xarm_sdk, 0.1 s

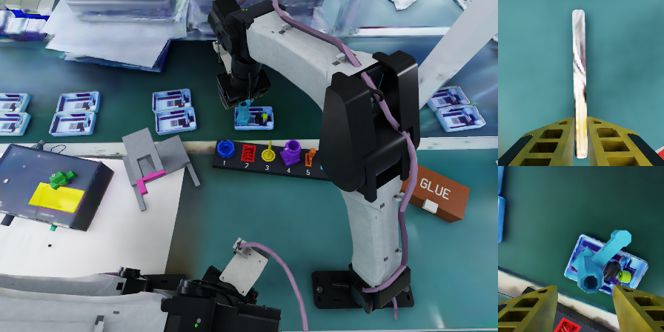R 428 12 94, 23 9 -97, 41 -91 1, 46. L 12 23 38, 24 -22 -94, -55 -83 5, 9. Camera 22 2 590, 41 -1 -91, -2 -100 0
right.set_servo_cartesian([428.5, 12.2, 93.9, 179.3, -14.4, 24.3])
right.set_gripper_position(411)
left.set_servo_cartesian([12.3, 22.7, 38.2, 176.9, -18.9, -32.5])
left.set_gripper_position(84)

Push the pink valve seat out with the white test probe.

right.set_servo_cartesian([428.5, 12.1, 94.0, 179.3, -14.4, 24.3])
right.set_gripper_position(414)
left.set_servo_cartesian([16.2, 23.0, 35.2, 179.2, -25.7, -37.4])
left.set_gripper_position(0)
